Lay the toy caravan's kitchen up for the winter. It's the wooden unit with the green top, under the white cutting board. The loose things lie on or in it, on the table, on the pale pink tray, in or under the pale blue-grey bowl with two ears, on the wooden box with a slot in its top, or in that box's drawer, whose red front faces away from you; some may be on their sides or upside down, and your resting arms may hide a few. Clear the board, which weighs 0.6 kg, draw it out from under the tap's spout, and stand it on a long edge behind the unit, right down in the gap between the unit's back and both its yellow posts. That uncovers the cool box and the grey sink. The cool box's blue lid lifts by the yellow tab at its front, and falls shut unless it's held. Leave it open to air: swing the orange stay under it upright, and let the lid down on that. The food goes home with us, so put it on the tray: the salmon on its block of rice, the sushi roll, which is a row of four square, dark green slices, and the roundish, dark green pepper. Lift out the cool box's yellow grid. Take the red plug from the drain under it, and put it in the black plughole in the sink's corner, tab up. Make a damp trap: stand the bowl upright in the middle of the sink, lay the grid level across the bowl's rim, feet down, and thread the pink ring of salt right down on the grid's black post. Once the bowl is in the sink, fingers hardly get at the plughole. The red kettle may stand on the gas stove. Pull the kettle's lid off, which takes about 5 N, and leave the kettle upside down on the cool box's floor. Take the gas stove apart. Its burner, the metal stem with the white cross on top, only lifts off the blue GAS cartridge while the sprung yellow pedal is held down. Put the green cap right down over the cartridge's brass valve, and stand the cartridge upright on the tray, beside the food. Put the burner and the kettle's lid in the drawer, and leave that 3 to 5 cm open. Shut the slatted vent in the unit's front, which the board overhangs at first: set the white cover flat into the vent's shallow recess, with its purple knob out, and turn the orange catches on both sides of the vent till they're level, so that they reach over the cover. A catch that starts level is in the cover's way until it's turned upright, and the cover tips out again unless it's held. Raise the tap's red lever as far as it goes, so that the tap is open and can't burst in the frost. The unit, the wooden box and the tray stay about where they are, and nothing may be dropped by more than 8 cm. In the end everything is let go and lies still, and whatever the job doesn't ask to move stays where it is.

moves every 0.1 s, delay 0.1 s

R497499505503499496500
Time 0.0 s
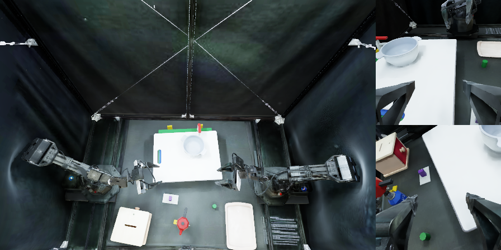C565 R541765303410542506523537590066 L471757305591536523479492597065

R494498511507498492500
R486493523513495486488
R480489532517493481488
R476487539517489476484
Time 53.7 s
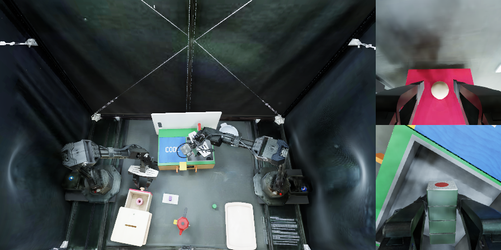C565 R519793343483598490446500584036 L447798299489582443402499518040

R500500500500500500464 L501499499
L501499499
L501499498
hold
hold
hold
L501499499
L500499499
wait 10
R500491500 L501492506
R500481500 L502483512
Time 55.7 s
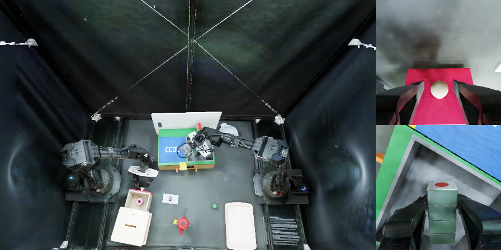C565 R519793343484598489446500584036 L447798299489581443401499517040

R505464491500497500490 L505468526
R511454483500494501490 L508457537
R521449467501489501490 L506451548501506498500
R529450455501485501490 L504449554501512496500
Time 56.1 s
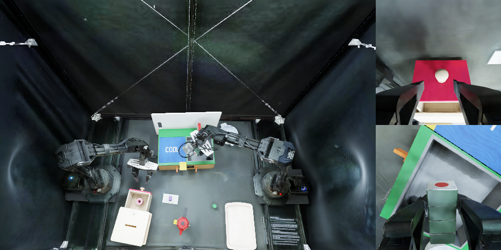C565 R522781339484598488443501582036 L447787308488581442402498518040

R538461443500481500490 L503465542501525494500
R542471439500480499490 L502482527500534493500
R544496438500480498490 L502494515500539493500
R544515437499480498490 L503497510500541493500
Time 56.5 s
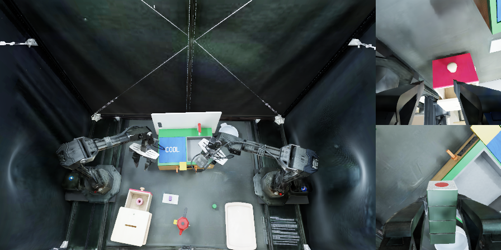C565 R535766321485598486426499568036 L448776320477582447411505546040

R544530438500481498490 L503498509501541492500
R543536439500481499490 L504499509501541492500
R543538440500481499490 L504499510501541492496
R543538440500482498490 L505499511500541492500
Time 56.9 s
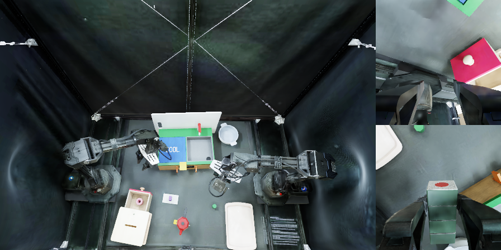C565 R550773299489598483413498549036 L449776322462585463446512583040

R544539440500482498490 L505499511500541493500
R544539440500482498490 L505499510501540492500
R544540441500482497490 L506499510501541492500
R545540441501482497490 L506498509501541491500
